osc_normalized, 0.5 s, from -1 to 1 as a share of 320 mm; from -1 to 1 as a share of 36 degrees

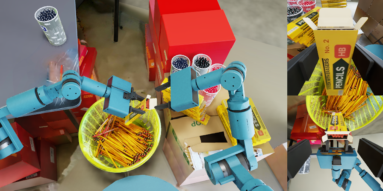R 479 -53 745, 1 75 -66, -100 0 -1, 72. L 473 12 685, -2 -81 -59, -100 1 2, 49. Camera 61 -13 1507, 49 2 -87, 4 -100 0

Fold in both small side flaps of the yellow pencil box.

[-0.006, 0.047, -0.020, 0.000, 0.012, 0.006, -1.00, -0.002, 0.000, -0.001, -0.004, 0.006, 0.011, -0.29]
